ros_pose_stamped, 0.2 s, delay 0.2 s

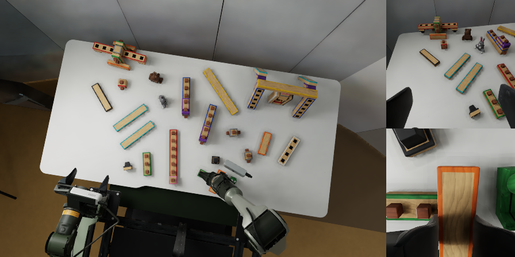R 156 -131 43, 0 0 -100, -27 -96 0, 31. L 113 298 277, 85 -1 -52, -3 -100 -4, 100. Camera 210 -23 1295, 11 2 -99, 18 -98 0
right_pose: {position: {x: 0.1558, y: -0.1313, z: 0.0425}, orientation: {x: 0.990, y: -0.139, z: -0.002, w: 0.002}}
right_gripper: {position: 0.0312}
left_pose: {position: {x: 0.1127, y: 0.2981, z: 0.2775}, orientation: {x: -0.872, y: 0.024, z: -0.488, w: 0.008}}
left_gripper: {position: 0.0998}

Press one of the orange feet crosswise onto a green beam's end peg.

right_pose: {position: {x: 0.1570, y: -0.1316, z: 0.0366}, orientation: {x: 0.991, y: -0.136, z: 0.000, w: 0.002}}
right_gripper: {position: 0.0000}
left_pose: {position: {x: 0.1128, y: 0.2981, z: 0.2775}, orientation: {x: -0.872, y: 0.024, z: -0.488, w: 0.008}}
